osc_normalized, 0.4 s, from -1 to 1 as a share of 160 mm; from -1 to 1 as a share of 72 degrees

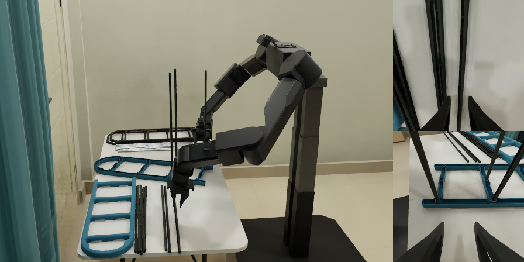R 338 -266 86, 30 84 -44, 94 -34 0, 40. L 480 280 67, 15 -1 -99, -99 -1 -15, 22. Camera 560 1785 917, -10 -93 -34, -99 10 0

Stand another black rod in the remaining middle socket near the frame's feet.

[0.000, 0.000, 0.000, 0.000, 0.000, 0.000, 0.20, 0.013, 0.020, -0.074, -0.002, 0.002, 0.001, 0.55]
